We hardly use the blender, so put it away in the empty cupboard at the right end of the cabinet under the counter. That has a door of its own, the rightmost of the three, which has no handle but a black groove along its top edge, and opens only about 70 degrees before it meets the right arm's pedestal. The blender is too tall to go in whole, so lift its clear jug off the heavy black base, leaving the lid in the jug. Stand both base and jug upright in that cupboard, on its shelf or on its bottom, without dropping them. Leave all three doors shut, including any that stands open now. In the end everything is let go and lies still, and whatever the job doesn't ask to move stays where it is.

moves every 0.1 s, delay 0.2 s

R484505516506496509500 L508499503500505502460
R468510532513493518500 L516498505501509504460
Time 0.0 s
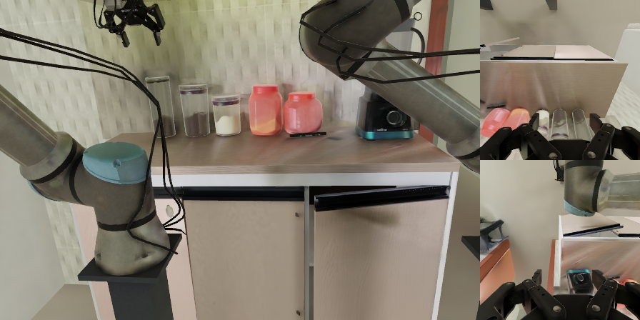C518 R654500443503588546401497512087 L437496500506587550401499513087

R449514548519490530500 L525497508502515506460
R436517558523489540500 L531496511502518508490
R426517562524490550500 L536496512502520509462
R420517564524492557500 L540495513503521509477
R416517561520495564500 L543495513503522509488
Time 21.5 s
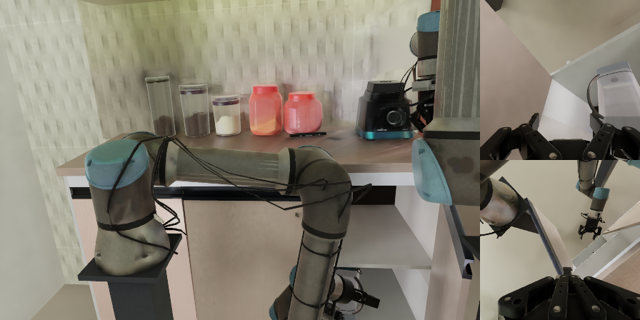C518 R627569460502599486437512576000 L593691468571559539440521577088

R497467554510504519500 L506374474468481484500
R497468554511503519500 L506370480468481483500
R498469554512503519500 L505367484467480482500
R498470554513502518500 L505365490467480480500
R499471553513502518500 L505364495467480479500
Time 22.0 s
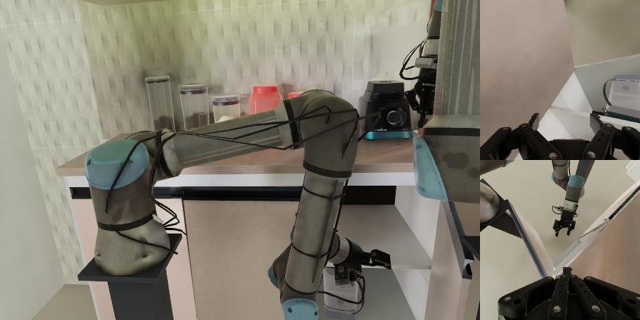C518 R626558478480598497440490579000 L595651458574560532433555550088

R499472553514501517500 L506365501467481477500
R499472553514500517500 L506366507468481476500
R500472553515500516500 L506369515469482476500
R500472552515499515500 L507371521470483475500
R500472551516499514500 L507377530473483476500
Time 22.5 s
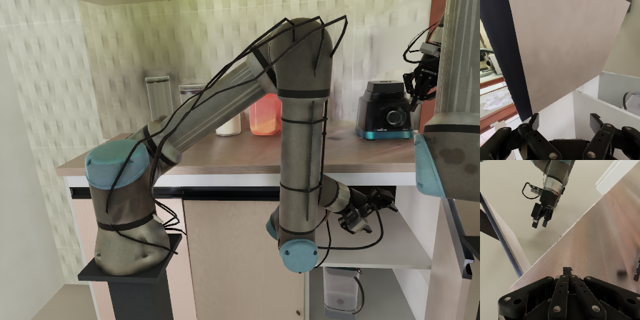C518 R625550494462592511445468577000 L598611458580552529442581513088

R501472550516498513500 L508382538475483476500
R501472549517498512500 L510392550479483477500
R501472548517497510500 L512400559482482479500
R501472546517497509500 L515413571486481481500
R500472545517496507500 L516424581489480484500
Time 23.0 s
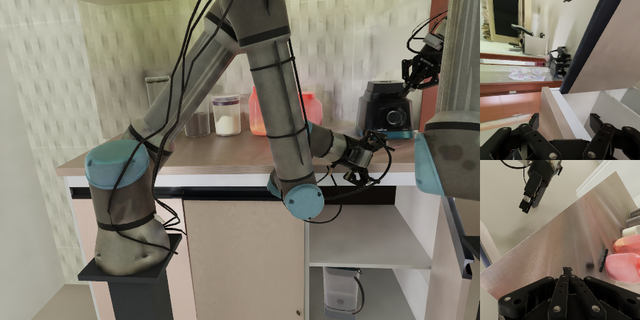C518 R625541509450583525450448569000 L600576468586540531464592482088

R500472542517496506500 L519441590494478488500
R500473540517495504500 L521455597497477491500
R499474537516495502500 L525472599501476495500
R498475535515495501500 L529485600504475499500
R497477530513495499500 L534499592507473502500
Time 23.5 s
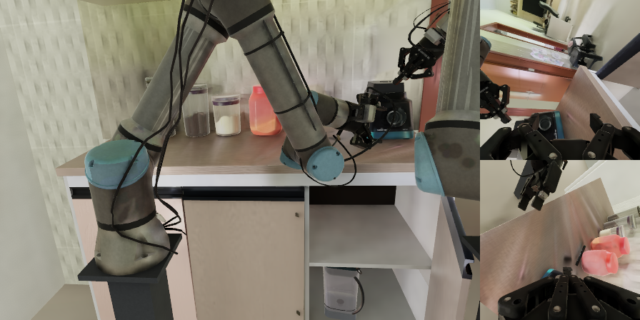C518 R625533522443574537451434557000 L606557493583531547483593468088

R496478526512495498500 L538508584509472505500
R497481520510496498500 L543513564512470507500
R498483516509497498500 L547515547515469509500
R499488510506498499500 L541514534512476508500
R499492507504499499500 L534512528509484505500
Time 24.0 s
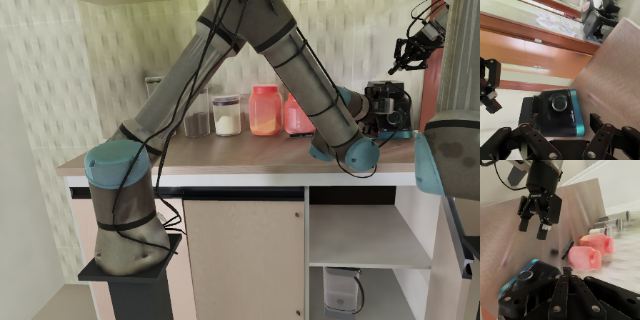C518 R625526530442569543447428545000 L618559518564529571488595472088

R500495504 L522508519505491503500
R500497502 L514505513503495502500
L507502508
L504501505
L502500503
